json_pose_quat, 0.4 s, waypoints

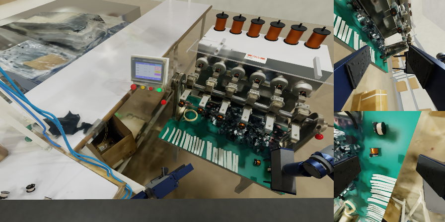R 377 -442 118, 31 -14 -94, -92 21 -34, 86. L 366 -70 193, 56 -82 -9, -30 -30 90, 56. Base. Camera 119 -2 849, 65 1 -76, 0 -100 -2
{"right": {"position": [0.377, -0.442, 0.118], "rotation": [0.081, -0.609, 0.774, -0.153], "gripper": 0.086}, "left": {"position": [0.366, -0.070, 0.193], "rotation": [0.587, 0.736, 0.059, 0.332], "gripper": 0.056}, "base": [0.000, 0.000, 0.000]}

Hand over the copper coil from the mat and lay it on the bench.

{"right": {"position": [0.396, -0.456, 0.094], "rotation": [0.055, -0.613, 0.778, -0.128], "gripper": 0.059}, "left": {"rotation": [0.586, 0.736, 0.058, 0.333]}}
